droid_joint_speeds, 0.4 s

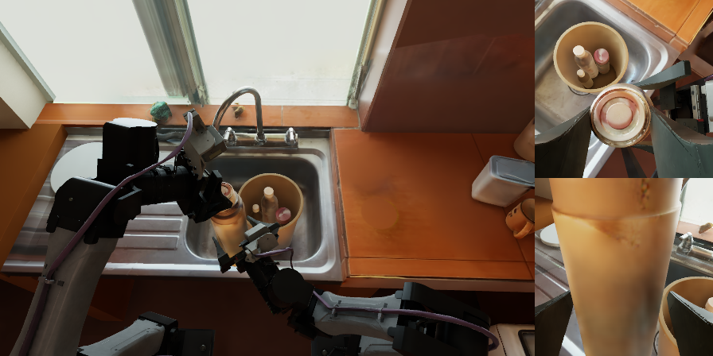R joints 69 74 19 65 32 -4, 215 71 218, 80 59 15, 60 -80 -3, 87. L joints -15 66 89 -64 35 21, 230 81 352, 46 -71 -53, -81 -58 8, 51. Camera -81 -29 872, 55 4 -83, 4 -100 -2

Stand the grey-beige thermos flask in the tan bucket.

[0.31, -0.71, -0.12, -0.80, 0.32, 0.08, 0.00, 0.00, 0.00, 0.00, 0.00, 0.00, 0.00, 0.88]
